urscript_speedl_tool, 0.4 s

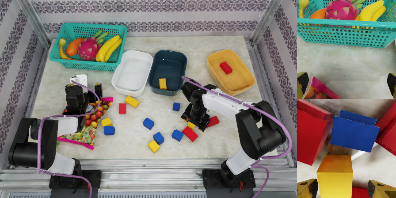R 187 918 395, 1 100 -2, 81 -2 -59, 55. L -289 845 553, -5 37 93, 100 4 4, 93. Camera 953, -1 87 49, 100 1 0

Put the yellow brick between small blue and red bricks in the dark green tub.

speedl(in_tool([-0.001, -0.001, 0.000, 0.00, 0.00, 0.00]), a=5) # right
rq_move(100) # right
speedl(in_tool([0.000, 0.000, 0.000, 0.00, 0.00, 0.00]), a=5) # left
rq_move(0) # left
